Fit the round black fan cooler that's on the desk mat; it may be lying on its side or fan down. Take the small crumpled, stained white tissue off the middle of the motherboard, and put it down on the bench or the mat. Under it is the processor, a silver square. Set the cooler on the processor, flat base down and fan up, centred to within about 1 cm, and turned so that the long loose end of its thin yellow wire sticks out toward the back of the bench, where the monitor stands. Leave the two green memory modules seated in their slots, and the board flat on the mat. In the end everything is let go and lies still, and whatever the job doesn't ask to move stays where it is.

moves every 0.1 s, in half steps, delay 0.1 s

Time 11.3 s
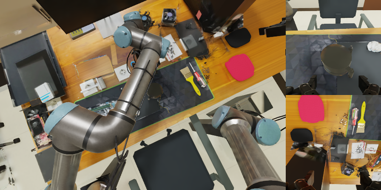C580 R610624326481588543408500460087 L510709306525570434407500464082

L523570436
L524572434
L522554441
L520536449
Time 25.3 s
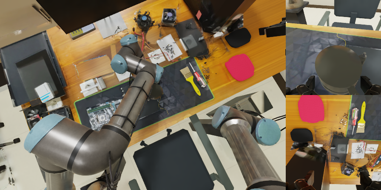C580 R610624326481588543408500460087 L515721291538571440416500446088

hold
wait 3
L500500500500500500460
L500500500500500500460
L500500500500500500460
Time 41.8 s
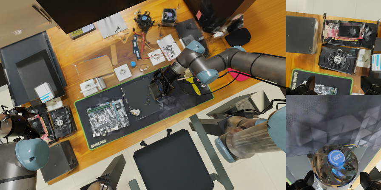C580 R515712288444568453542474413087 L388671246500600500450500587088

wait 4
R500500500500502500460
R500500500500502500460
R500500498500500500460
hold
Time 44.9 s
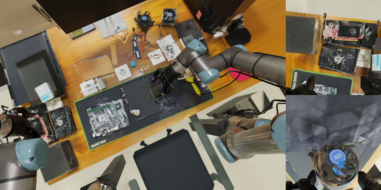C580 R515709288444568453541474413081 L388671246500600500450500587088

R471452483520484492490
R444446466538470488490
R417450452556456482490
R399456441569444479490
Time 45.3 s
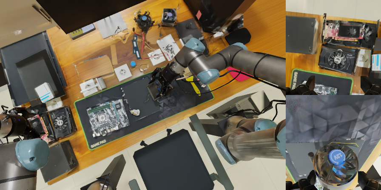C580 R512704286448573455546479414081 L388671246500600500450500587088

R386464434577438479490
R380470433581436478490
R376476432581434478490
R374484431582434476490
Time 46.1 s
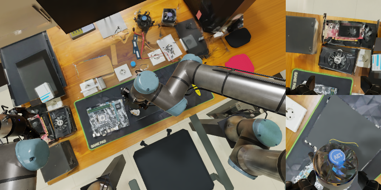C580 R485699271481598494584513448081 L388671246500600500450500587088

R367498428584432477490
R366500425584432477490
R364500425584434477490
R362500422584434477490
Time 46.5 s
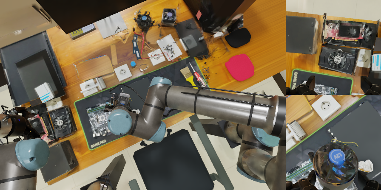C580 R469698262488596524596517480081 L388671246500600500450500587088

R362502422584434477490
R363504420584434475490
R383526431573440478490
R404548445564448480490
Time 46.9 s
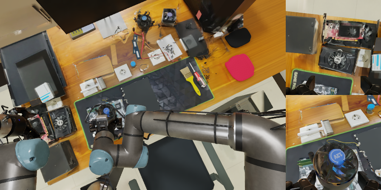C580 R452699253486584552599509512081 L388671246500600500450500587088

R437556463547462484490
R462558477533474489490
R482544488520486494490
R491530494511492496490
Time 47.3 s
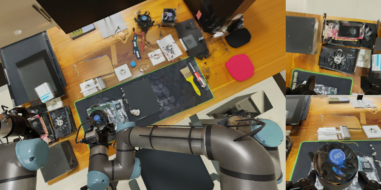C580 R443704248481572567595498530081 L388671246500600500450500587088

R496518499504496499490
R500512500
R502508500
R502506500
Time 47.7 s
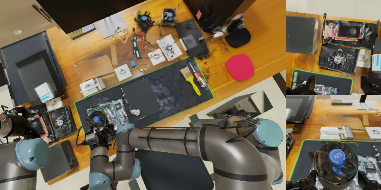C580 R442706247479570568594496533081 L388671246500600500450500587088

R502506500
R502504500
hold
hold
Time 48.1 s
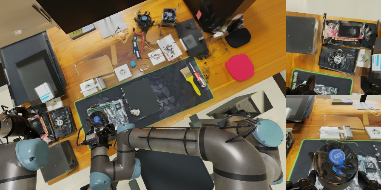C580 R442707247479570568594496533081 L388671246500600500450500587088

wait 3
R499516504
R501534506
R500554508
R502568511
R502564511
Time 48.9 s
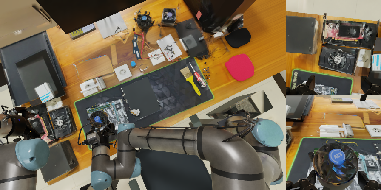C580 R443711248479570568594496533081 L388671246500600500450500587088

R500556508
R501538506
R501524504
R500512502
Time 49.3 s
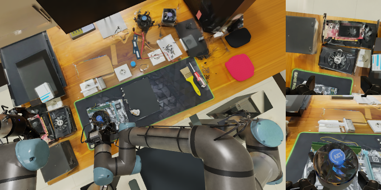C580 R443717249479570568594496533081 L388671246500600500450500587088

R500506502
hold
hold
hold
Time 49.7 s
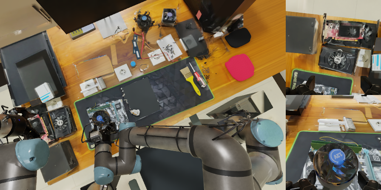C580 R443719249479570568594496533081 L388671246500600500450500587088

R500500500502502499514
R500498500502502500507
R500498500502502500507
R500498498500500500507
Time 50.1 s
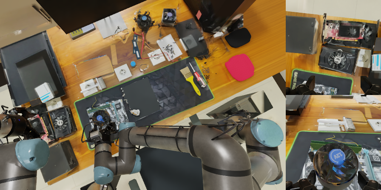C580 R443719249480570569595496532081 L388671246500600500450500587088

R504484482500500500507
R510470467
R516426450
R519386439
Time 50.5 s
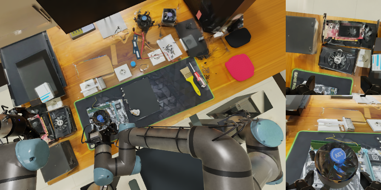C580 R443717248480570569595495532087 L388671246500600500450500587088

R522370431
R523364427
R519384437
R517406446
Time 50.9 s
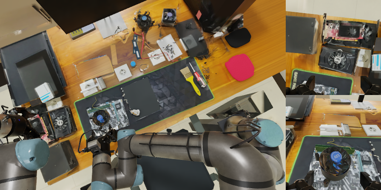C580 R445704240480570569595495532087 L388671246500600500450500587088

R513436464
R507460477
R505476489
R501486494
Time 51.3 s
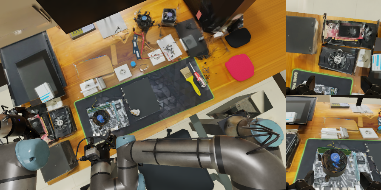C580 R447695235480570569595495532087 L388671246500600500450500587088

R500492498
R500494498
R500496500
hold
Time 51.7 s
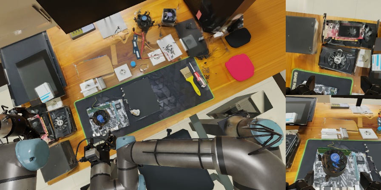C580 R447694234480570569595495532087 L388671246500600500450500587088

hold
hold
hold
hold
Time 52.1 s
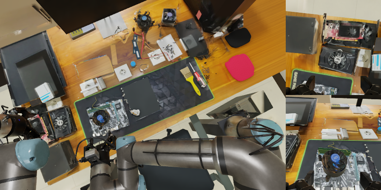C580 R447694234480570569595496532087 L388671246500600500450500587088

hold
hold
hold
hold
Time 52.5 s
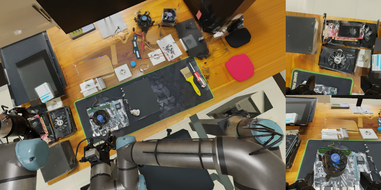C580 R447694234480570569595496532087 L388671246500600500450500587088

hold
hold
hold
hold
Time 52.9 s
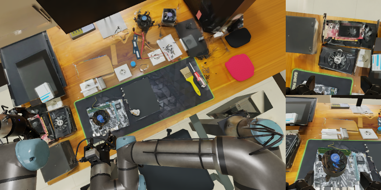C580 R447694234480570569595496532087 L388671246500600500450500587088

hold
hold
hold
hold
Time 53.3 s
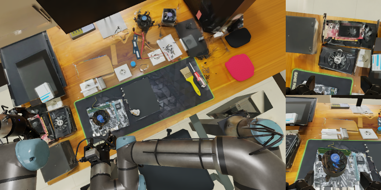C580 R447694234480570569595496532087 L388671246500600500450500587088

done
